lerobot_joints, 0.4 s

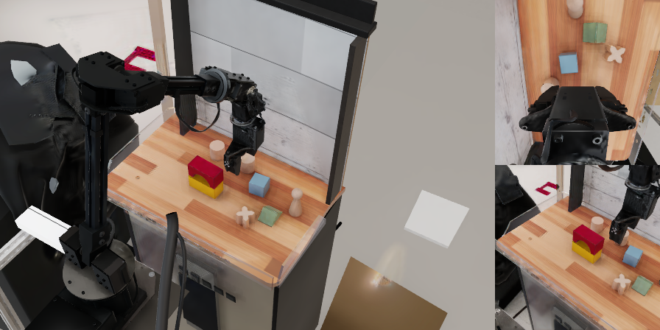R joints -6 16 19 3 57 80, 319 -44 86, 0 1 -100, -100 -2 0, 50. Camera -285 -423 843, 58 35 -74, 52 -85 0
{"j1.pos": -6.4, "j2.pos": 15.7, "j3.pos": 18.7, "j4.pos": 2.6, "j5.pos": 56.7, "j6.pos": 79.7, "grip.pos": 89}

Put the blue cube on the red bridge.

{"j1.pos": -9.5, "j2.pos": 20.5, "j3.pos": 15.6, "j4.pos": 1.8, "j5.pos": 54.8, "j6.pos": 75.3, "grip.pos": 90}
